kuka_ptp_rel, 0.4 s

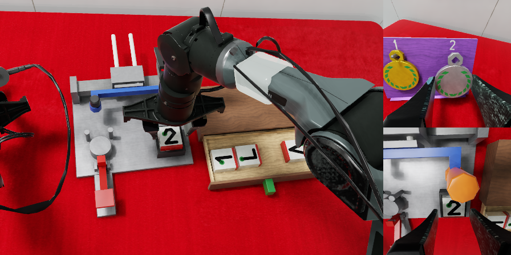R joints 35 120 -88 -1 63 29, 336 -79 63, 0 0 -100, 6 -100 0, 52. L joints -27 113 -35 -51 -50 10, 408 255 66, 84 31 -44, 35 -94 0, 55. Camera 4 4 690, 46 -17 -87, -11 -99 13

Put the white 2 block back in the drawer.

R: PTP_REL {A1 -0.04, A2 1.62, A3 1.98, A4 -0.02, A5 -3.57, A6 0.00}
R: GRIP(53.5)
L: PTP_REL {A1 0.51, A2 1.17, A3 -1.61, A4 -0.26, A5 0.28, A6 0.43}
L: GRIP(41.5)
